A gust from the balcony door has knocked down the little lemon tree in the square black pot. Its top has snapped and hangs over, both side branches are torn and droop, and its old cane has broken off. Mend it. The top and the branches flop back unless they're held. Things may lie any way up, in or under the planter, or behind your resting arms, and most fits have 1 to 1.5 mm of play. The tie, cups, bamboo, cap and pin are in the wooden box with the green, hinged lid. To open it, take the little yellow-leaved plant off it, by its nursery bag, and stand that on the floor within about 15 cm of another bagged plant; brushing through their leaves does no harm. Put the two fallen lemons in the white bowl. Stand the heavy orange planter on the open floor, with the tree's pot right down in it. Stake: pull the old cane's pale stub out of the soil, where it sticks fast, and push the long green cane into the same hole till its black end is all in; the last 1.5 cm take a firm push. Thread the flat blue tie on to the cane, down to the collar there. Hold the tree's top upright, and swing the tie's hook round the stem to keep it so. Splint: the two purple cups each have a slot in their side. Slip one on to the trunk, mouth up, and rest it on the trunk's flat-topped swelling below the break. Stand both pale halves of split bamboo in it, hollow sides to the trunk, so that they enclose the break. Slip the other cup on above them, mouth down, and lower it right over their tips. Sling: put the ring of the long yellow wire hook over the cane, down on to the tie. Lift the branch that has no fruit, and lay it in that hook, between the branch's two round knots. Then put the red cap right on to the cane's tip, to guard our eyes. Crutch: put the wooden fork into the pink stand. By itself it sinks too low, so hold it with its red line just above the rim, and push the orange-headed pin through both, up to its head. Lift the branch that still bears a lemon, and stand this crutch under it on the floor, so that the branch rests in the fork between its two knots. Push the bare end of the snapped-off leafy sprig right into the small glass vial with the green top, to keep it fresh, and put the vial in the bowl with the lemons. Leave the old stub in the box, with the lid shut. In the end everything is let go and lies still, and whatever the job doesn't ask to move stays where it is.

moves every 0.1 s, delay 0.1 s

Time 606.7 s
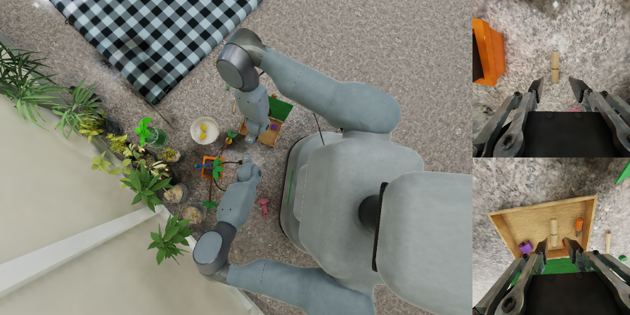C587 R528801304507599515411500545034e505641319 L514802240500600500599500512050e485667178

hold
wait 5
R501511501 L501511500
R502520503 L501520499
R503522503 L501521498
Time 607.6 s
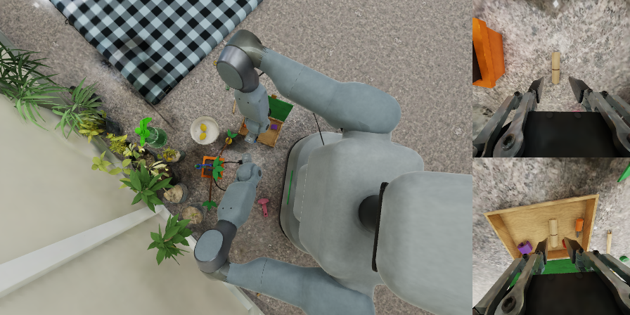C587 R528803305507599515411499545034e505643319 L514805240499600499599501511050e485668179

R501518501 L500517498e503504509
R500514500 L500514500501499499500e502501509
R500511500 L499511499
R500509500 L496509498
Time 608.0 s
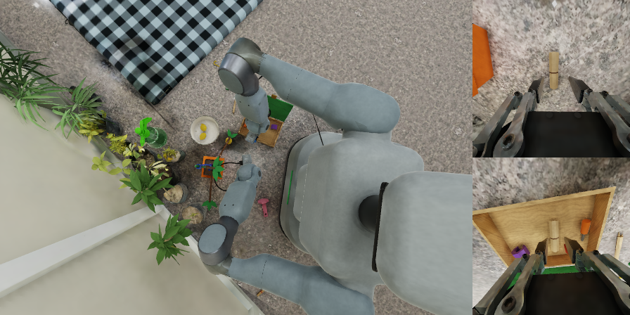C587 R529810306507599516411499545034e506649318 L514811240501600500599499512050e487671182

R500508500e504508504 L500508500
R500508499e504508504 L500507501
R502508500 L500507501
R501508500 L500507500
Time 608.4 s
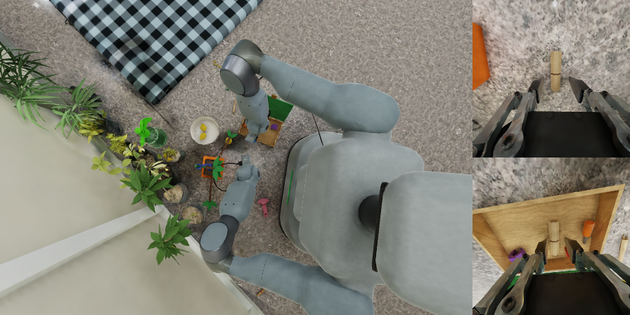C587 R529813306507599515411499545034e507652318 L514814240501600500599499512050e488672183

R501505500500501500494 L500505500500500500494
R500502499500501500494 L500502500500500500494
R499501499500500500488 L500500501500500501488
R499501499500500500488 L500500501500500501488
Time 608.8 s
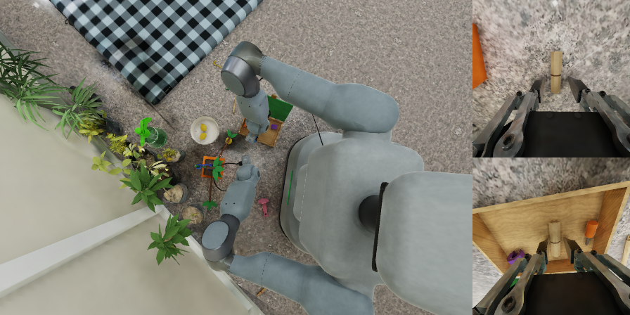C587 R530814307507599516411499545029e507653318 L514816240500600500599500512045e488674183

R500501499500500500488 L500500500500500500488
R501501499500500500488 L498500500500500500488
R500501499500500500489 L497500500500500500488
R500501499500500500494 L496500500500500501488
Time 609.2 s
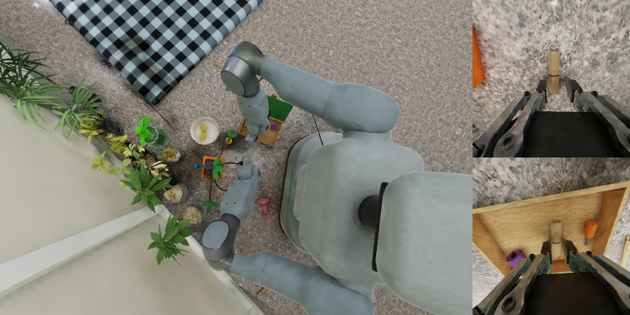C587 R529814307507599516411499545019e507654318 L515816240501600500599499512029e488674184

R500501499500500500494 L496500499500499501488
R500501499500500500494 L497500500500499501488
R500501499500500500504 L498500500500500500489
L499500500500500500494
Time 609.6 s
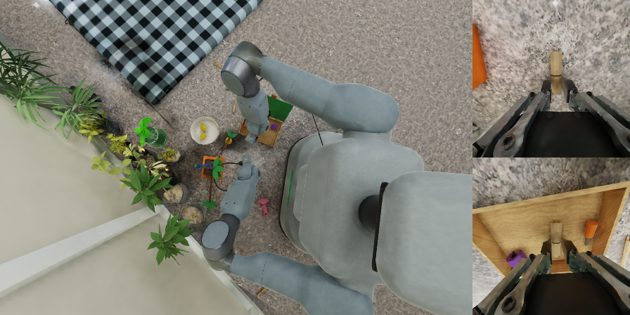C587 R529814307507598516411499545019e507654318 L514816240500600500599500512020e488674184

L499500500500500500494
L499500500500500500494
L499500500500500500504
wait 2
L499485499
L499470499
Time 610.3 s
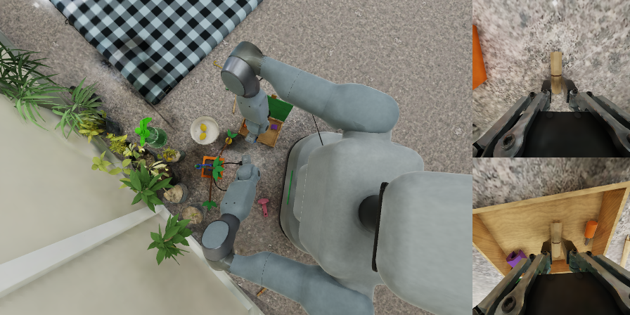C587 R529814307507598516411499545019e507654318 L514815239501600499599500512020e488673183

L499473501
L498477498503500500500
L497477490505500501500
L492477481509501502500
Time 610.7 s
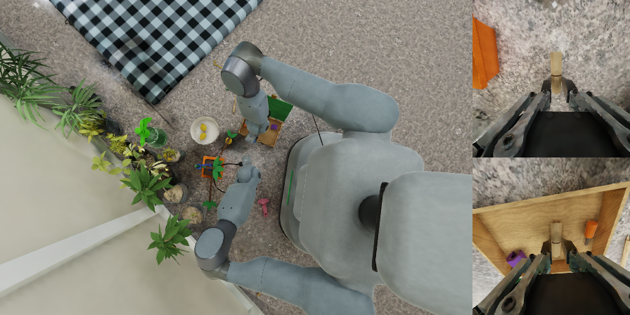C587 R529814307507598516411499545019e507654318 L514805238500600502599500511020e484666178

L493479474512503501500e489471458
L497487476507502499500e493478471
R500483499 L494483475510502500500
R499466499 L488476473517503501500
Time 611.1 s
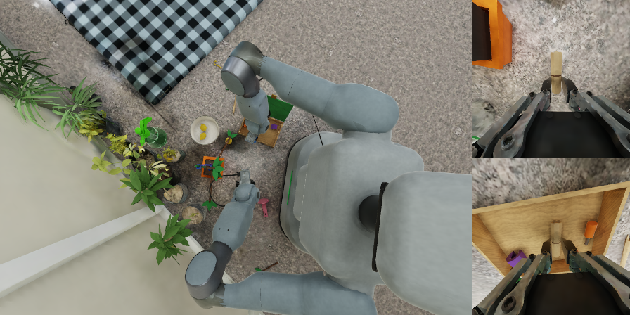C587 R529813306507599516411499545019e507652319 L510798231499599517600500508020e481657163

R495463497496500500500 L485475466517502500500
R493469494493499501500e508467519 L485474478518502500500
R487473490490498503500e512469522 L482474487519502501500
R483474483486498505500 L481475490518502500500
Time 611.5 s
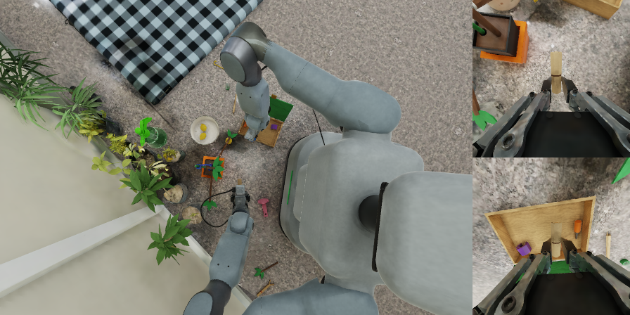C587 R527801304505599508410501544019e509640324 L504788222499590543600499503020e484646141

R477474481484498506500 L480476494518503500500
R477474482483498505500 L475475497518502501500
R475473482483498506500 L475476496518501501500
R475473482483498506500 L475476496519502500500
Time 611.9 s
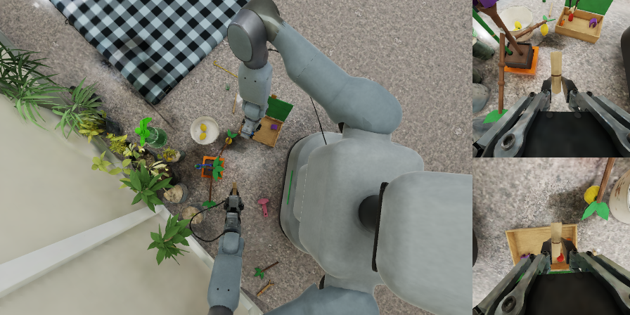C587 R517791295497599484408504540019e515629332 L497776221503574567600499497020e489642128

R476474481483497506500 L476478495518502500500
R474475483483497506500e524492521 L474478496518502500500
R474475483483498506500e524497521 L475476499519502499500
R471474482483498507500 L473477500518502500500e514523486
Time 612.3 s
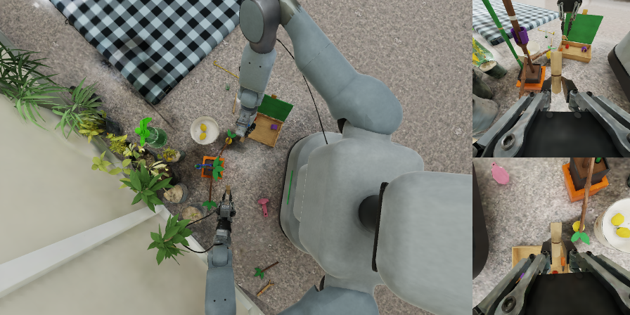C587 R508780285491591458406507534019e523624340 L490765221508552585600498492020e494645121

R471474480483497507500 L474478505518502500500e518532485
R472474481483498506500 L472476510519501499500
R473475481483498506500 L471475521519501499500
R474476482483498506500e515518512 L467475529520500499500e527561503
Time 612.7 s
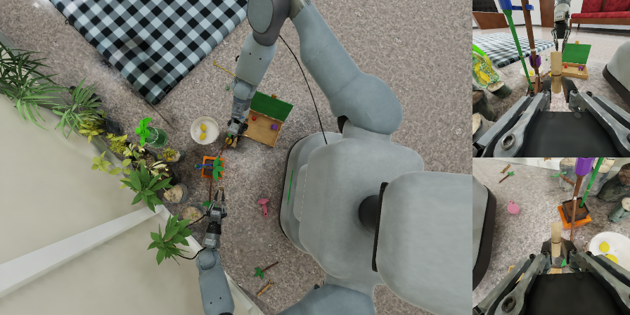C587 R497769276486575436405507529019e528626345 L482755225515528595599498485020e500658117

R477480485485498505500e516520513 L471477532518500499500e518554515
R480483487488498505500 L473481529514499498500
R481483487489499505500 L477483526513500498500
R489490493493499503500e511515507 L485490516508500500500e507526517
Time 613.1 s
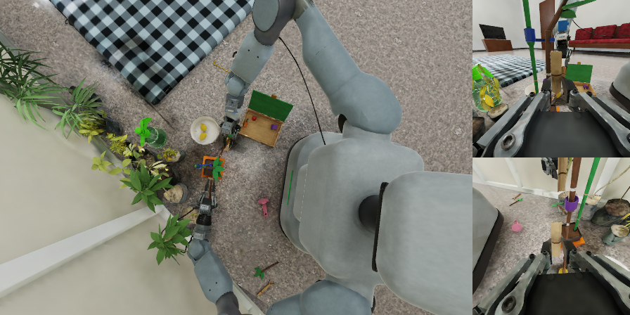C587 R489760269483559421403505525019e532633348 L473746237518504598598499482020e506677122

R488489491491498503500e513521508 L491499504
R480481485486498504500 L495500498
R482484488490499504500 L497498499
R484487489491499504500e508522502 L498498500e512510497
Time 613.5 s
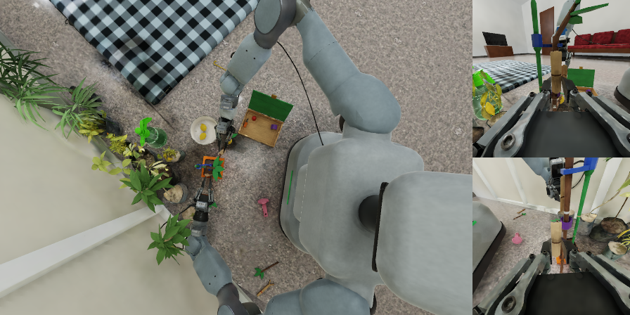C587 R483753263483545413402504522019e535640349 L470745240517500598598500483020e508683126

R485484487488498504500e511528503 L498498500e515513496
R482484489489499504500 L496497500
R489492495495500502500 L497497500
R492494495496499502500e508516501 L499498500
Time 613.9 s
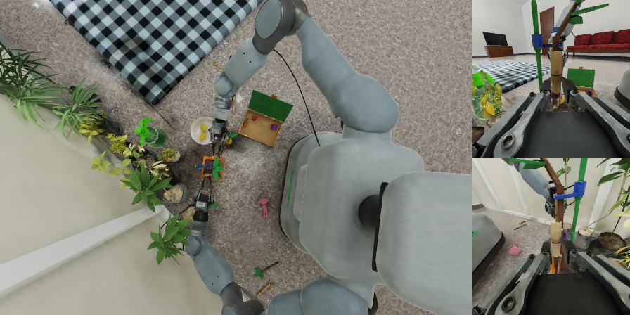C587 R477748259483532407402502519019e536649349 L470745240517500598598500483019e512686125

R493492494494499502500e511521501 Le510508498
R491492495494500502500 Le512510499
R493494496495500502500 L497497501
R494495496497500501500e507515500 L498497501
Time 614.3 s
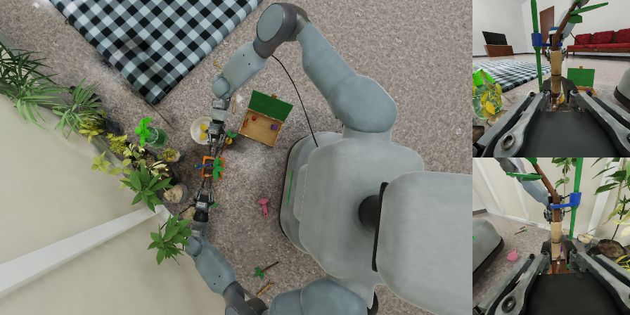C587 R474745256483524405402501518019e538654348 L470745239517500598598500483019e514688125

R496496497497499501500e511516501 L499498500
R495494498496500502500 Le509507499
R494495497497500501500 Le511509500
R496496496497499501500 L497496501
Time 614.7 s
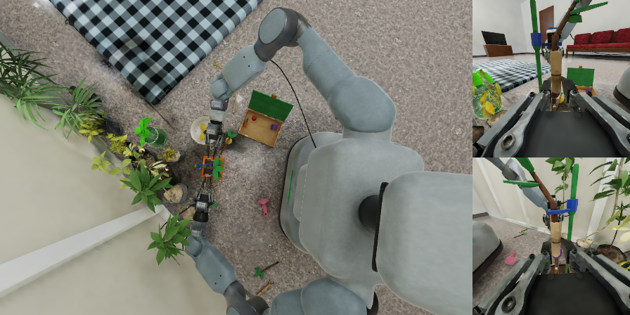C587 R473743255483520403401500517019e540659348 L470746239518501598598500482019e516690125

R498498498e508511500 L498497501
Re510509502 L499498501
R499499502
hold
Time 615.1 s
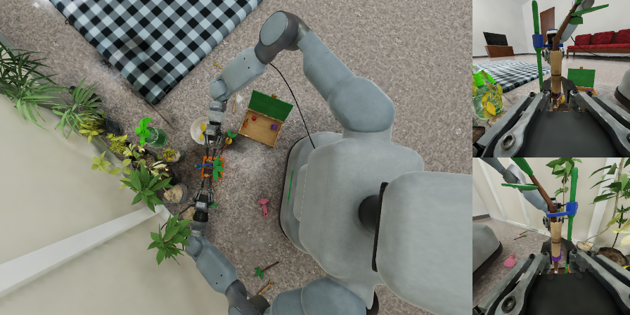C587 R472742253484517403401500516019e541662347 L470745240517500599599500483019e517691126

hold
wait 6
R501501494501500501500 L501500508
R501501488502500503500 L502500514
R502499489 L503499512
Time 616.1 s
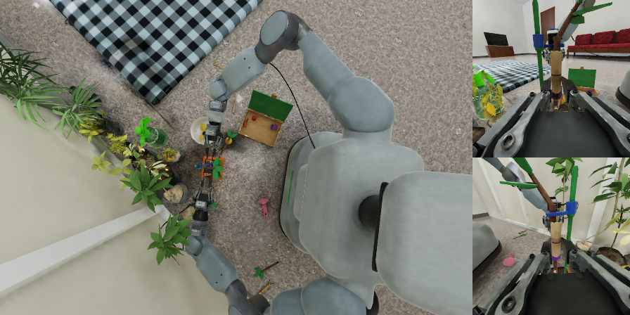C587 R471742253483519403401498517019e542663347 L470745241517500599599500483019e517691126

R501499490e510511500 L502500509
R500501490e511515500 L501501508499499501500e507508503
R499498491 L502500508e509509503
R499499495 L499497504
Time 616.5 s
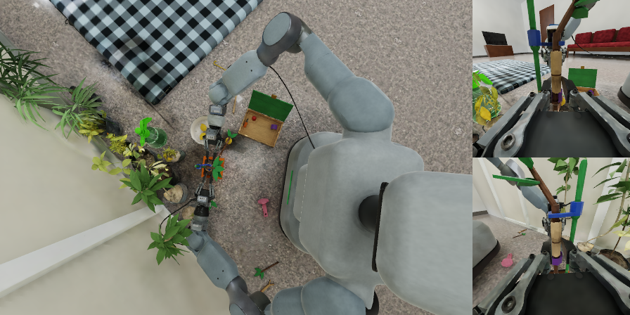C587 R472743249484519403401497516019e544665347 L471745245517501599599501483019e518693128

R500500496 L499499502
R500501497e508509500
R500501497e510511500 L500501501
R499501499 L500503501e507508505
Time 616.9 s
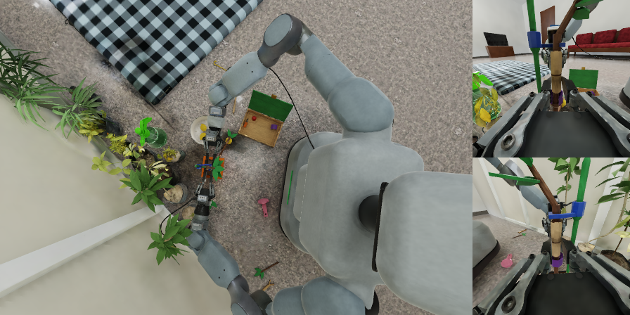C587 R472743248484519403401497516019e545667347 L471745246516500599599501484019e519694128

R500503499 L500504500e508510507
R500506499 L499505500
R500507498e506512497 L500508499
R501507499e508514497 L500508499
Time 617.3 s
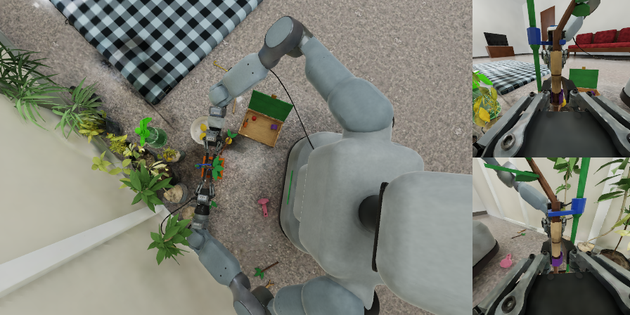C587 R471744248484519403401497516019e546670346 L471746247516500599599501484019e521697130

R500503499 L500506499
L500503500
hold
R501500498
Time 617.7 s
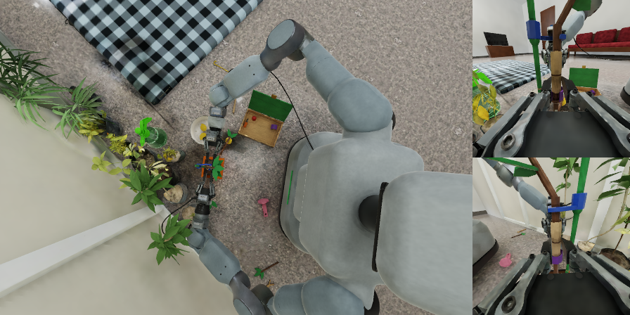C587 R471746248483519403401497516019e548673346 L471748247516500599599501484019e521698131

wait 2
R500503499 L500503499
R500506500 L500506500
R500506501 L500506500
R500506500e507509497 L500506500
R500506499e508512496 L500507499
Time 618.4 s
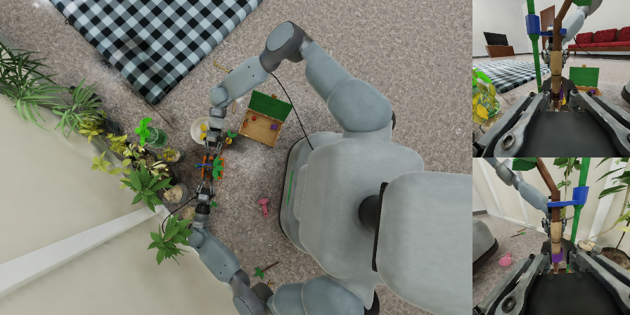C587 R471748248484519403401497516019e548674345 L471750247516500599599501484019e521698132

R499505499 L500506499e505507507
R500503500 L500503500e505506505
hold
hold
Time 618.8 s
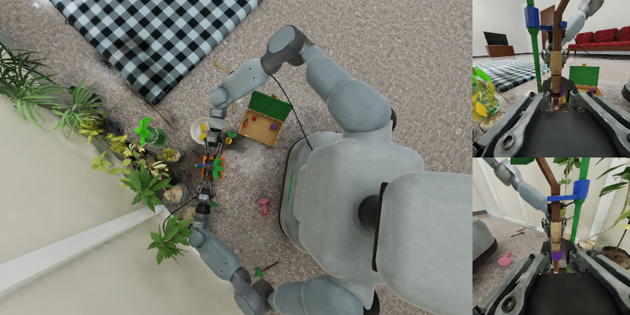C587 R471749248483519403401497516019e549677344 L471752246516500599599501484019e522700134

hold
R500500500500500501514
R500500500500500501509
R500500500500500500506
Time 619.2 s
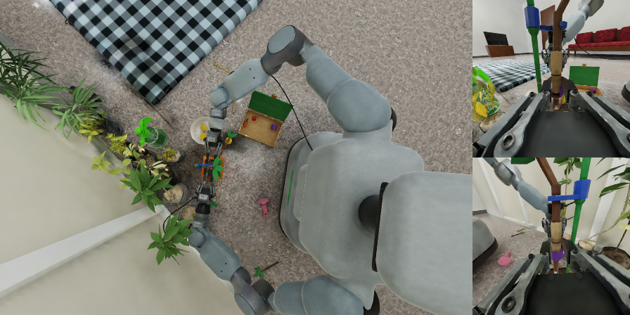C587 R472749248484519403401497516025e549677344 L471752247516500599599501484019e522700134

hold
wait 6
R502497514
R505495528501501499500
R504498528503502499500
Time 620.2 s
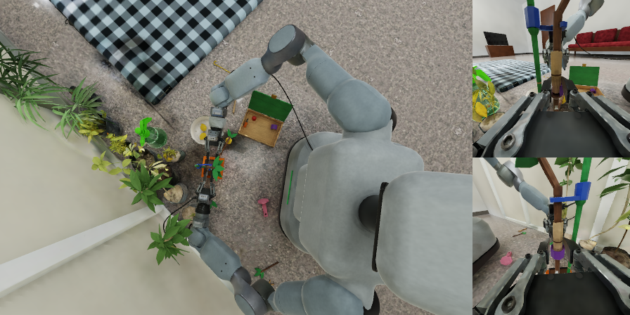C587 R473749251484519403401497516028e550676344 L471752247516500599599501484019e522700134

R505500516e515501505
R513505510505499499516e518500506
R519512513509501498516
R524513515511501498511
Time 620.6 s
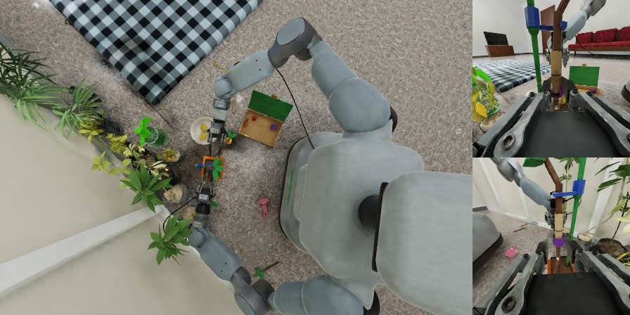C587 R476751259483526405401498517037e556674348 L471752247516500599599501484019e522700134

R529515513512500498500
R530516512512500497500
R531516512511500497500
R531516513512500497500e523487509
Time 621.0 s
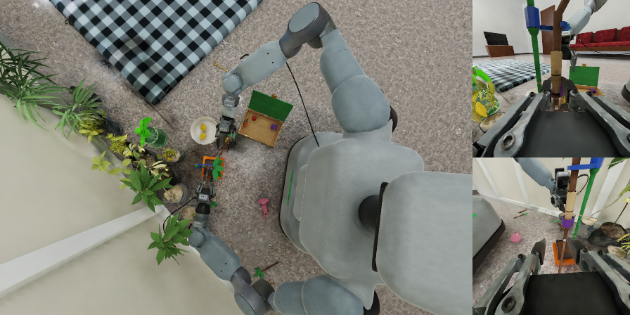C587 R486757266483543411402498518043e565666354 L471752247516500599599501484019e522700134

R530517513512500497500e522488508
R527514512511501498500
R528515513512501497500
R530515512512500496500
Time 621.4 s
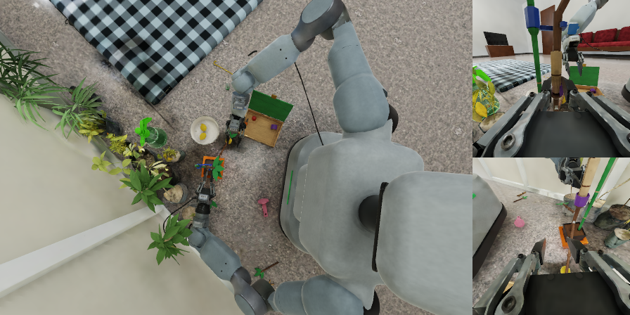C587 R497765273484560421402499519043e573660357 L471752247516500599599501484019e522700134

R530515511512500497500
R530516513512500497500
R531516512511500497500
R530516512512500497500
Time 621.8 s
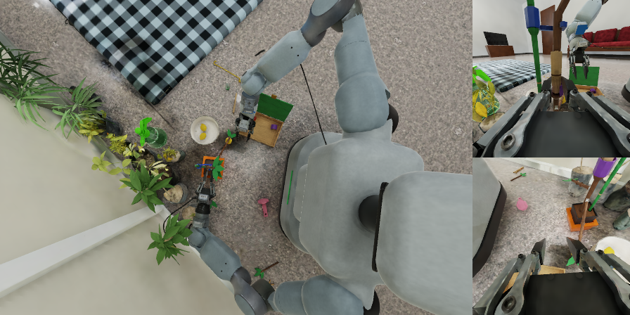C587 R508772279486574434402499520043e578655359 L471752247516500599599501484019e522700134

R531517513512500497500
R530515512511500497500
R530516513512500497500
R530516513512500497500
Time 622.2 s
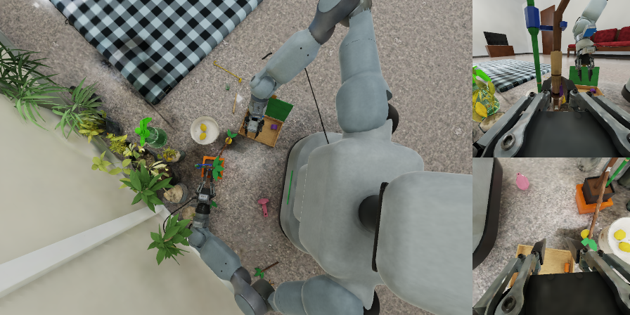C587 R520779286489585449402500520043e582651360 L471752247516500599599501484019e522700134

R530515512511501497500
R530516512512501497500
R532517513513500496500
R531515511511500497500
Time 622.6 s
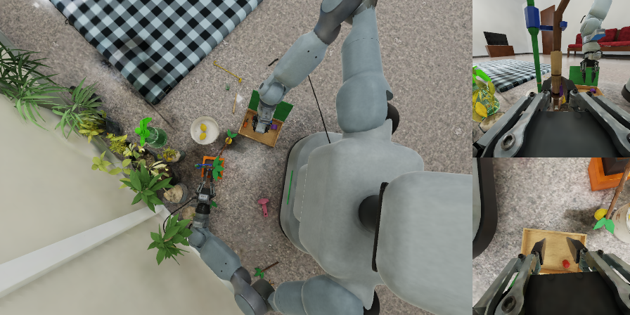C587 R531786293492594466402500522043e584650361 L471752247516500599599501484019e522700134

R529516511511500497500e506507498
R531517512512500496500e505509498
R526514509510500497500
R516508505506500499500
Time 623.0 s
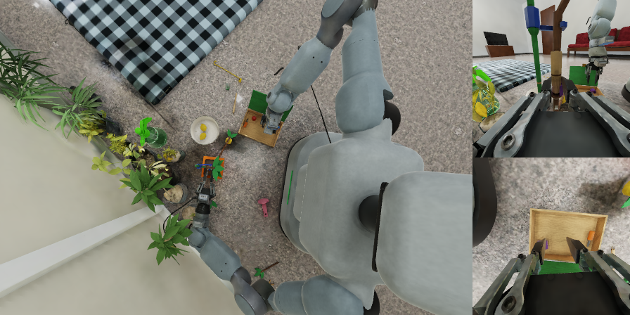C587 R542793300496599484403500523043e585652360 L471752247516500599599501484019e522700134

R515508504505500499500
R515508506506500499500
R515508504505500498500
R512506503504500498500
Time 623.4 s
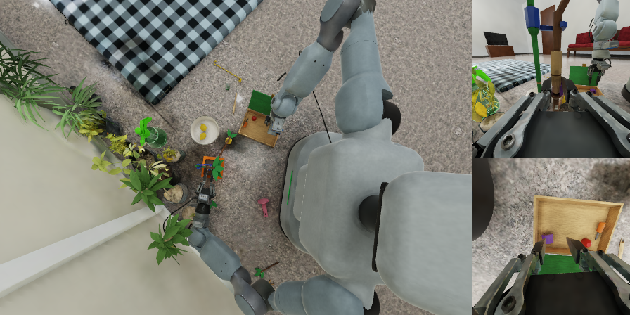C587 R548796303498600493403500523043e585654359 L471752247516500599599501484019e522700134

R509505503503499499500
R508505503503499500500
R508504503503500500500
R508504502502500499500
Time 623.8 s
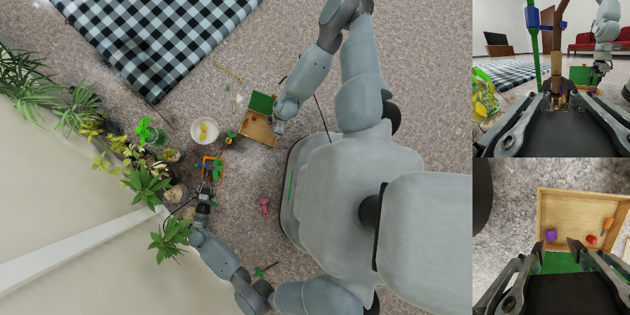C587 R551798304499600498403500523043e584656359 L471752247516500599599501484019e522700134

R507504502502500499500
R506504503503500499500
R505502502
R502501500
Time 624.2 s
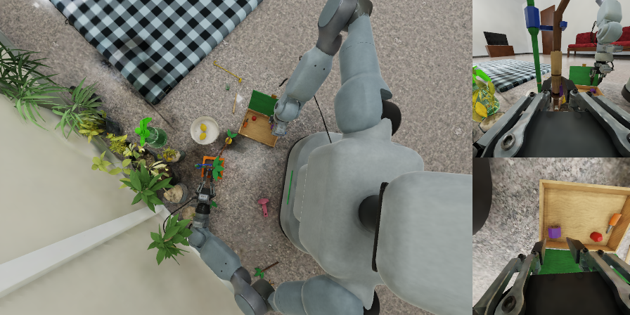C587 R553799305500600501403500523043e584657359 L471752247516500599599501484019e522700134

hold
hold
hold
R500511500500499501500
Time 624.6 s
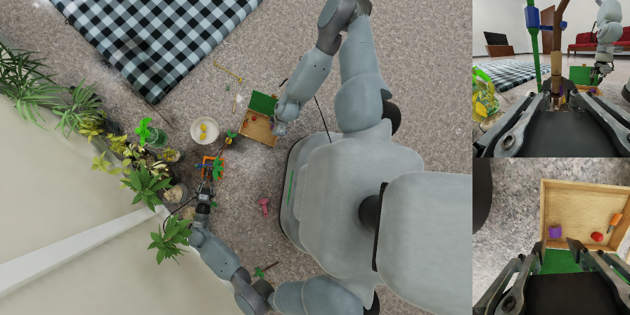C587 R553799305500600501403500523043e584658359 L471752247516500599599501484019e522700134

R500520500
R503521500
R502517501500499499500
R502514501
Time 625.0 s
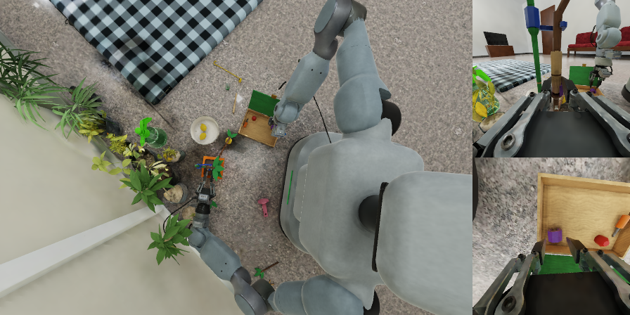C587 R553806305500600501403499522043e582662357 L471752247516500599599501484019e522700134

R501508501
R501507501
R501507500
R501508500
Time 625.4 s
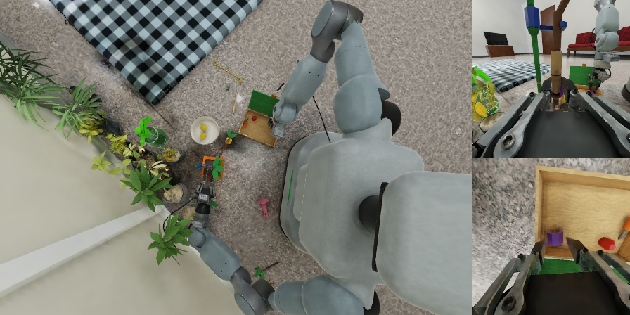C587 R553809305500600501402500522043e581665356 L471752247516500599599501484019e522700134

R502508500
R502508500
R502507500
R501504499500499500494
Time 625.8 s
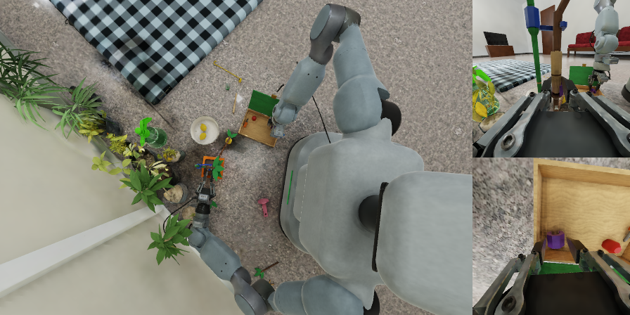C587 R553812305500600501402500522043e581666356 L471752247516500599599501484019e522700134

R501502499499499500494
R501501500499500500488
R501500501500500500488
R501500501500500500488
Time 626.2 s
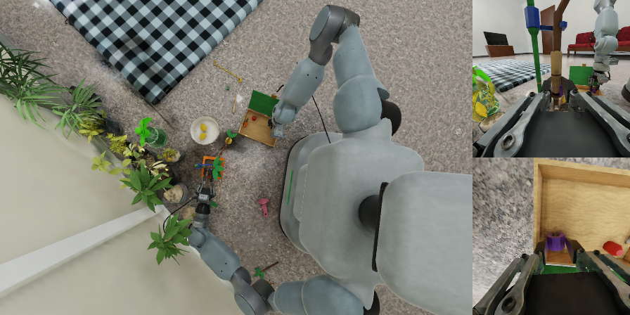C587 R553813305500600500402500521034e581667355 L471752247516500599599501484019e522700134

R501500501500500500488
R501500501500500500494
R501500501500500500494
R501500501500500500494
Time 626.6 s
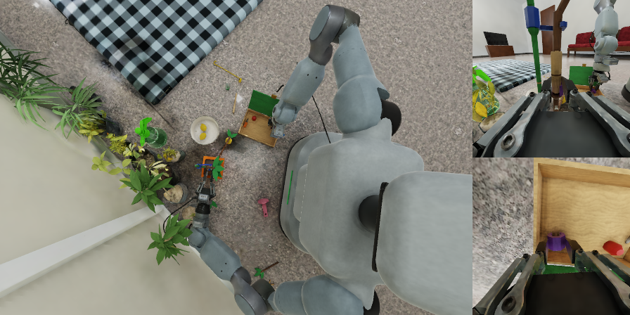C587 R553813305500600500402500521033e581667355 L471752247516500599599501484019e522700134

R501500500500500500504
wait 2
R500483500
R500466500
R492463495497500502500
